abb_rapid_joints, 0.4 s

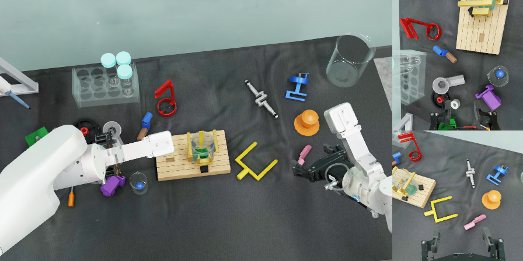R joints 14 61 -23 -125 85 53 -31, 444 -206 174, 66 27 -70, 37 -93 -1, 69. L joints -88 54 102 -101 -29 45 -32, 514 199 136, 47 -13 -88, -88 -13 -45, 38. Camera 86 69 1083, 44 -5 -90, -11 -99 0
T_ROB_R: MoveAbsJ [13.6,60.5,-22.5,-125.1,85.0,52.7,-31.3], vmax, fine, tool0;
T_ROB_R: g_MoveTo 69.3;
T_ROB_L: MoveAbsJ [-87.6,54.0,102.4,-101.1,-28.6,45.4,-32.2], vmax, fine, tool0;
T_ROB_L: g_MoveTo 37.9;

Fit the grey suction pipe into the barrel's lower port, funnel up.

T_ROB_R: MoveAbsJ [15.4,62.8,-25.2,-125.0,86.6,51.0,-31.9], vmax, fine, tool0;
T_ROB_R: g_MoveTo 70.2;
T_ROB_L: MoveAbsJ [-94.0,47.2,110.6,-93.4,-17.0,33.3,-44.5], vmax, fine, tool0;
T_ROB_L: g_MoveTo 38.7;
